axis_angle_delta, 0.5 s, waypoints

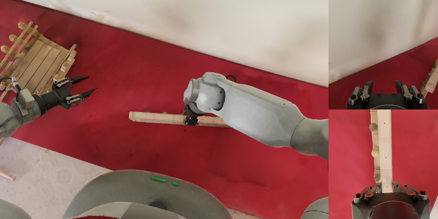R 415 3 137, -4 16 -99, -98 -22 0, 22. L 419 329 216, 71 -53 -46, -60 -80 0, 47. Camera 129 -10 1250, 26 8 -96, 29 -96 0

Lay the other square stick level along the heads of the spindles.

right position: 1.5 0.6 -0.7; rotation: 0.65 0.76 0.05 0.3; gripper: 0.0
left rotation: -0.99 -0.14 -0.01 0.1; gripper: 4.8
